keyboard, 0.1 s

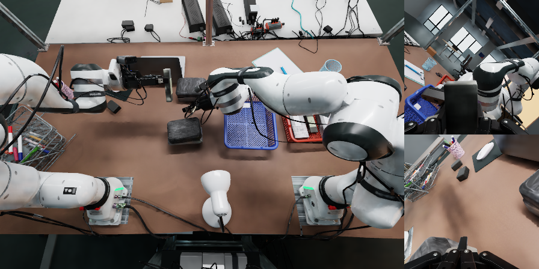R -107 799 407, -84 54 0, 38 60 71, 0. L -159 600 446, 100 0 -1, 0 -72 -70, 42. Camera 933, -2 95 32, 100 2 0

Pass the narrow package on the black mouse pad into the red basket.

R> d11 r5 w2 j2 x1 L> x40
